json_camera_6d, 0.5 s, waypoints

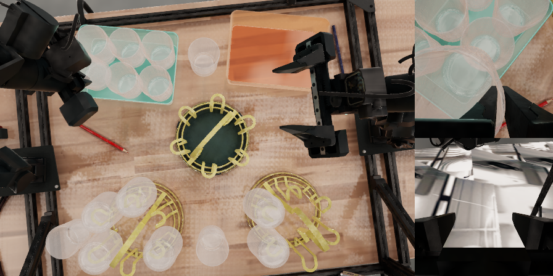R 110 -57 425, -91 8 -42, 11 99 -6, 79. L -254 -118 608, 29 -9 95, 54 84 -8, 4. Camera 799, 1 -4 -100
{"right": {"position": [0.110, -0.057, 0.425], "rotation": [-0.409, 0.096, 0.907, 0.111, 0.992, -0.055], "gripper": 0.079}, "left": {"position": [-0.254, -0.118, 0.608], "rotation": [0.793, -0.537, -0.290, 0.538, 0.839, -0.082], "gripper": 0.004}}

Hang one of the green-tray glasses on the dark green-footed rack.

{"right": {"position": [0.056, -0.066, 0.443], "rotation": [-0.428, 0.090, 0.899, 0.102, 0.993, -0.052], "gripper": 0.080}, "left": {"position": [-0.189, -0.080, 0.552], "rotation": [0.553, -0.360, -0.751, 0.383, 0.911, -0.154], "gripper": 0.000}}
